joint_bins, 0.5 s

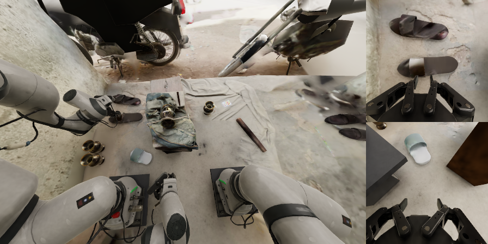R joints -29 -52 147 -136 122 178 -35, 30 100 87, 33 23 -91, 64 -77 4, 89. L joints 29 34 -11 -134 -21 177 44, 508 470 117, 20 -6 -98, -8 -100 4, 40. Camera 97 5 864, 40 -7 -91, -7 -100 5

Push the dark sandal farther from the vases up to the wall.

128 128 128 128 128 128 128 254 128 132 128 130 126 130 130 115
